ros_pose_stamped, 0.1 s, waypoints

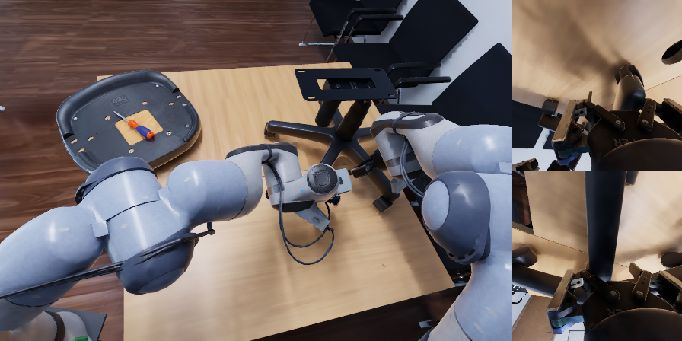R 636 -406 81, 30 31 -90, -71 71 0, 88. L 515 -266 58, 40 -23 -89, 45 89 -3, 88. Camera 13 -8 912, 54 -4 -84, 11 -99 12
right_pose: {position: {x: 0.6360, y: -0.4062, z: 0.0806}, orientation: {x: -0.373, y: 0.901, z: 0.086, w: 0.204}}
right_gripper: {position: 0.0879}
left_pose: {position: {x: 0.5148, y: -0.2656, z: 0.0577}, orientation: {x: 0.220, y: 0.946, z: -0.069, w: 0.229}}
left_gripper: {position: 0.0880}

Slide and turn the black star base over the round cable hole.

right_pose: {position: {x: 0.5895, y: -0.3966, z: 0.0854}, orientation: {x: -0.391, y: 0.890, z: 0.112, w: 0.207}}
right_gripper: {position: 0.0877}
left_pose: {position: {x: 0.4657, y: -0.2854, z: 0.0579}, orientation: {x: 0.193, y: 0.956, z: -0.071, w: 0.210}}
